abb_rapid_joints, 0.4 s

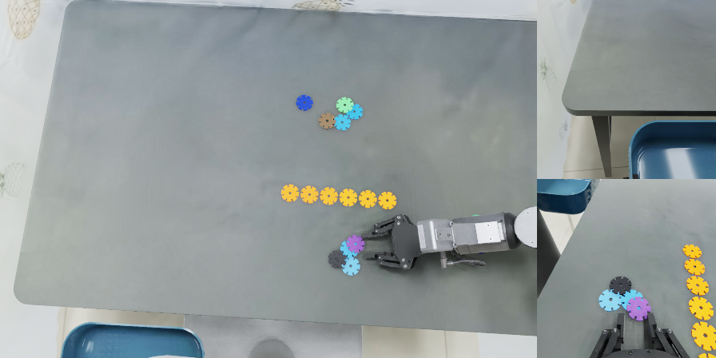R joints 0 63 -37 -91 23 -21 59, 251 -164 16, -7 83 -55, 99 10 3, 26. L joints 82 -6 -30 -109 -18 -17 -37, 28 349 -3, 74 -6 -67, -1 -100 7, 3. Camera 147 6 854, 25 2 -97, 4 -100 -1
T_ROB_R: MoveAbsJ [0.2,63.3,-37.4,-91.3,22.9,-20.6,58.8], vmax, fine, tool0;
T_ROB_R: g_MoveTo 26.3;
T_ROB_L: MoveAbsJ [81.8,-5.9,-30.4,-109.5,-17.6,-16.8,-36.9], vmax, fine, tool0;
T_ROB_L: g_MoveTo 2.6;

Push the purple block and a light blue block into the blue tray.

T_ROB_R: MoveAbsJ [0.3,63.3,-37.5,-91.3,22.9,-20.7,58.7], vmax, fine, tool0;
T_ROB_L: MoveAbsJ [74.2,0.0,-23.5,-99.8,-15.7,-19.2,-29.8], vmax, fine, tool0;
T_ROB_L: g_MoveTo 0.0;
